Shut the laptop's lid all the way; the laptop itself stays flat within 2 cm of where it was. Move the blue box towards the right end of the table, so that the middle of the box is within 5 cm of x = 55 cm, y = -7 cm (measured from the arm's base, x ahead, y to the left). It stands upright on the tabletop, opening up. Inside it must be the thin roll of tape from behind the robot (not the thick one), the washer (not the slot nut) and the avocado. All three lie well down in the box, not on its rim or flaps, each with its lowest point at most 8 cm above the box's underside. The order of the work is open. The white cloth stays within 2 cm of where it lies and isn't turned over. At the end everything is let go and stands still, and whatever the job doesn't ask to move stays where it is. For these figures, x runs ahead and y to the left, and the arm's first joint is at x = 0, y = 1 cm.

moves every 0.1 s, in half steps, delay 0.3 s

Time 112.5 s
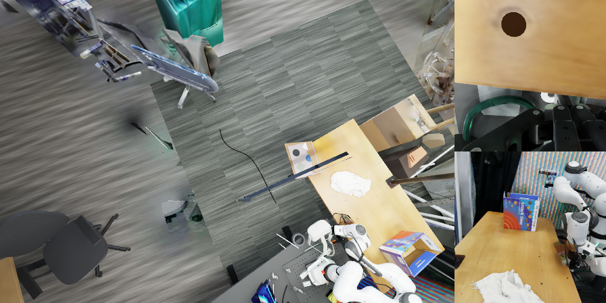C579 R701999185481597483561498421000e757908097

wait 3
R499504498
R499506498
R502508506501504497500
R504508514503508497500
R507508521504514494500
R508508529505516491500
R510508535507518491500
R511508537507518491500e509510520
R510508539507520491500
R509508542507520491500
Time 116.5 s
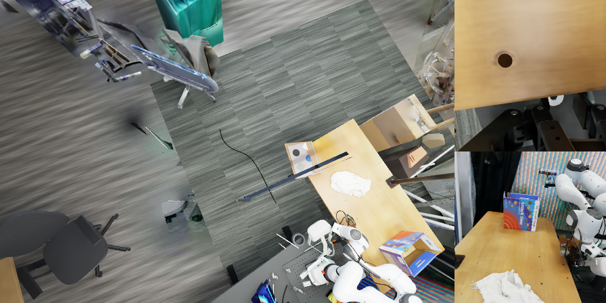C579 R705999192500600499534499406030e756905097

R489510505
R489510505
R489510505
R491508504
R496506506
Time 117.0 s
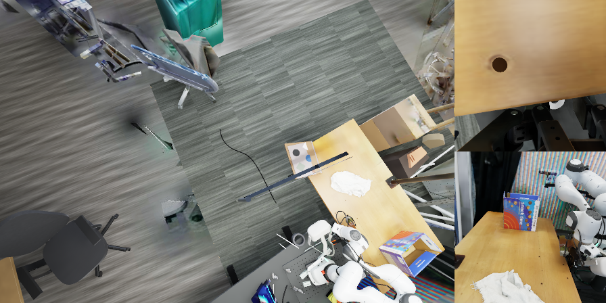C579 R705999192500600500533500405030e756905097

R499504507
R501502506
R500500504
hold
hold
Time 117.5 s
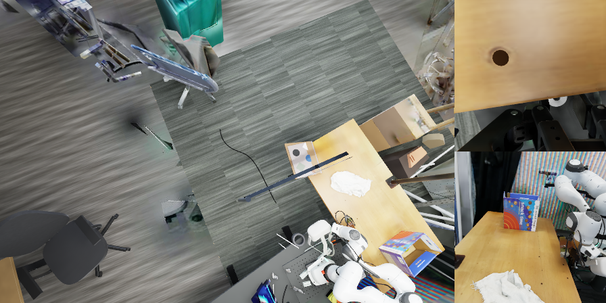C579 R704999192499600499533500406030e757906098

hold
R502502499
R502506499
R502508499
R502510499
R500510500
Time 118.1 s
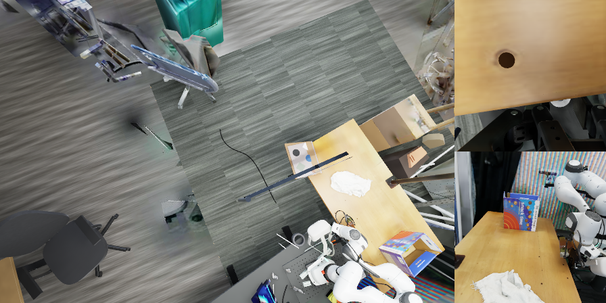C579 R704999193498600500533500405030e757906098

R498510501
R498510501
R500500500
hold
hold
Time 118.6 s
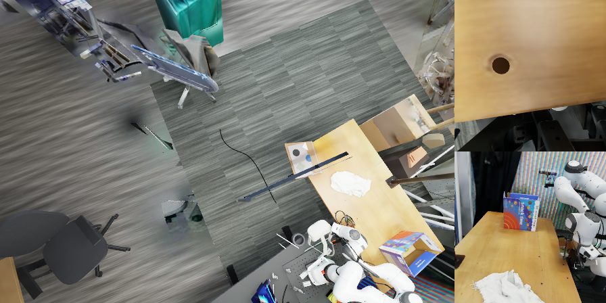C579 R704999193498600500533500405030e757907098

hold
R500502500
R500506500
R500506500
R500504500
R500504500500500500470
R500506500500500500470
R501506497500500500473
R502506495497500499481
R502506495497500499481
R502506495497500499481
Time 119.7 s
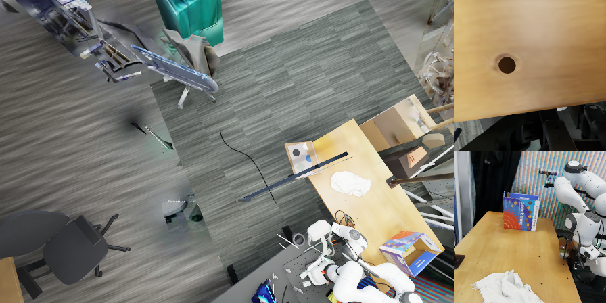C579 R704999193498600501533501406020e757907098

R502506495
R502506495
R502506495
R502506495
R502506495
R502506495
R502506495
R502506495
R502506495
R502506495
R502506495
R502506495
R502496495495496504490
R501484493494494507490
R499462492488486514490
R496440491484482520490
R498416490481480517490
R500404485478480516490
R511380485482486510490
R521360489487490506490
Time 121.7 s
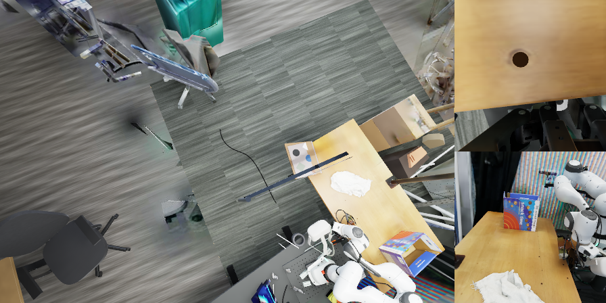C579 R703999194492600496536500407020e757907099

R541348489493506499490
R555344485496518495490
R566352482497532493490
R570358481498540490490
R574364479498548490490
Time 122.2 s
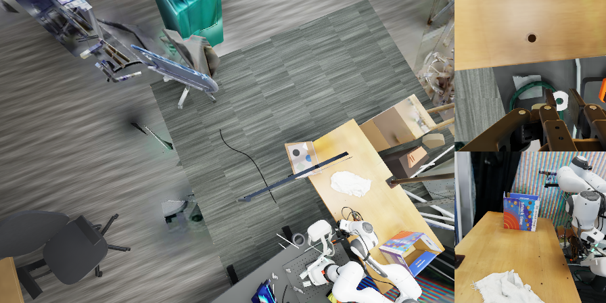C579 R705997196487598488539494408020e753900094

R573368477498550490490
R578372473498552490490
R582374469496554491490
R590380461496554491490
R595384457496554491490
